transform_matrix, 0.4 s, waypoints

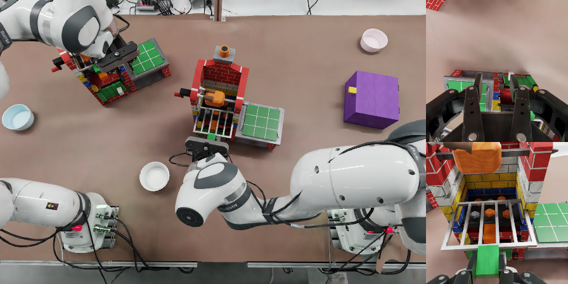R 221 40 223, 76 -14 -64, -18 -98 0, 29. L 444 337 321, 0 0 -100, -56 83 0, 41. Camera -68 31 1063, 32 0 -95, 1 -100 0
right matrix: 0.629 -0.178 0.756 0.221 -0.113 -0.984 -0.138 0.040 0.769 0.001 -0.639 0.223; gripper: 0.029
left matrix: -0.831 -0.556 0.000 0.444 -0.556 0.831 0.003 0.337 -0.002 0.002 -1.000 0.321; gripper: 0.041

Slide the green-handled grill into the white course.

right matrix: 0.631 -0.203 0.749 0.174 -0.130 -0.979 -0.155 0.052 0.765 0.000 -0.644 0.228; gripper: 0.000
left matrix: -0.831 -0.556 -0.001 0.444 -0.556 0.831 0.003 0.337 -0.001 0.002 -1.000 0.321
